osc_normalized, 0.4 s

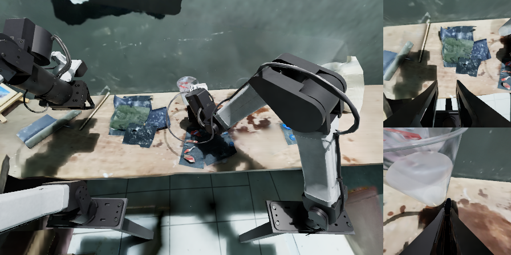R 407 -4 14, 82 18 -54, 22 -98 0, 11. L 251 319 191, 40 -1 -91, -1 -100 1, 34. Camera -90 -9 559, 58 4 -81, 2 -100 -3

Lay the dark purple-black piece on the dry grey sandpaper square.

[-0.128, -0.173, 0.224, -0.002, 0.002, 0.001, 0.92, 0.000, 0.000, 0.000, 0.000, 0.000, 0.000, 0.29]
